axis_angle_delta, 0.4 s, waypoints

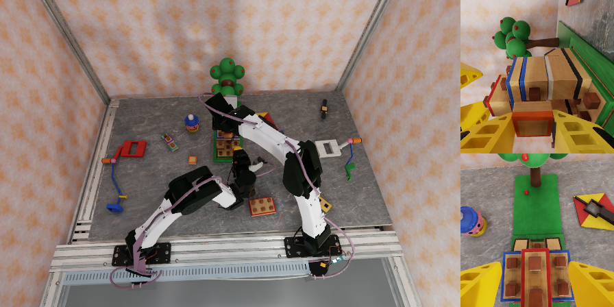R 445 -20 176, 66 -2 -75, -6 -100 -3, 62. L 360 -53 86, 99 15 1, 0 1 -100, 31. Camera -175 4 956, 52 -3 -85, -5 -100 0

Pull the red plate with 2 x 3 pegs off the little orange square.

right position: 0.3 0.1 -2.9; rotation: -0.53 0.72 0.45 2.5; gripper: 6.2
left position: 0.0 0.0 0.0; rotation: -0.74 -0.01 0.68 0.4; gripper: 0.0
